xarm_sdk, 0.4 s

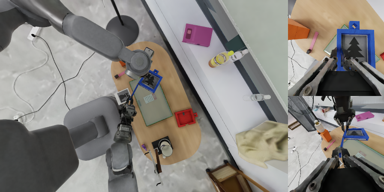R 351 113 257, 36 72 -60, 83 -54 -15, 12. L 477 218 184, 11 9 -99, 62 -78 0, 14. Camera 411 54 841, 2 6 -100, 93 -37 0
right.set_servo_cartesian([351.0, 113.1, 256.6, -165.7, -52.1, 45.7])
right.set_gripper_position(114)
left.set_servo_cartesian([477.3, 218.5, 183.8, -180.0, -8.0, 38.5])
left.set_gripper_position(135)

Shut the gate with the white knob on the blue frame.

right.set_servo_cartesian([402.0, 83.3, 247.1, -166.7, -52.0, 45.9])
right.set_gripper_position(61)
left.set_servo_cartesian([477.1, 220.6, 183.4, -179.9, -7.8, 38.7])
left.set_gripper_position(0)
